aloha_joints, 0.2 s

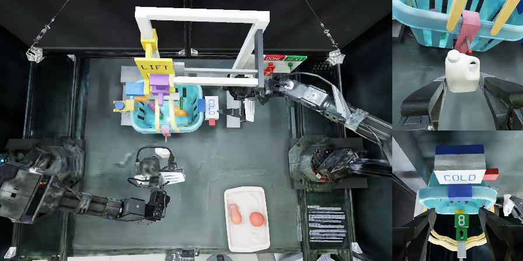R joints -45 -7 39 68 35 -94, 198 -109 175, 2 78 -62, -100 2 0, 57. L joints -21 22 17 54 78 -147, 29 78 106, 81 -9 -57, 6 -97 24, 39. Camera 1 -1 899, 14 -3 -99, 0 -100 3
[-0.360, 0.388, 0.297, 0.945, 1.368, -2.560, 0.65, -0.792, -0.122, 0.677, 1.187, 0.614, -1.642, 0.95]

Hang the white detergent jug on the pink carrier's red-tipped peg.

[-0.353, 0.392, 0.298, 0.948, 1.362, -2.559, 0.00, -0.790, -0.124, 0.680, 1.188, 0.613, -1.637, 0.97]
